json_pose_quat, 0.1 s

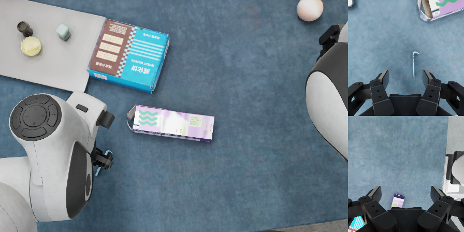R 317 -251 309, -3 -2 -100, -100 -2 3, 85. L 302 187 73, 0 -1 -100, -54 -84 0, 58. Camera 149 20 897, 26 -3 -97, -12 -99 0
{"right": {"position": [0.317, -0.251, 0.309], "rotation": [0.020, 0.715, -0.699, -0.003], "gripper": 0.085}, "left": {"position": [0.302, 0.187, 0.073], "rotation": [0.003, 0.960, -0.279, 0.002], "gripper": 0.058}}

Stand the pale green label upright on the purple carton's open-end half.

{"left": {"position": [0.300, 0.187, 0.058], "rotation": [0.002, 0.969, -0.247, 0.001]}}
